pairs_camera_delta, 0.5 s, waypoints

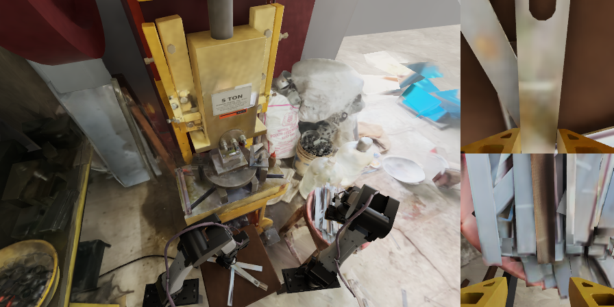R 528 338 941, 7 60 80, 93 24 -26, 38. L -17 522 902, -4 68 73, 53 -60 59, 21. Camera 1603, -3 -64 -77

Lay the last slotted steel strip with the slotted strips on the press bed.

R: position x=+0 y=+0 z=+0 rotation rx=+0.0 ry=+0.0 rz=+0.1 | L: position x=+8 y=-54 z=-53 rotation rx=+2.2 ry=+2.6 rz=-2.3 grip=-21
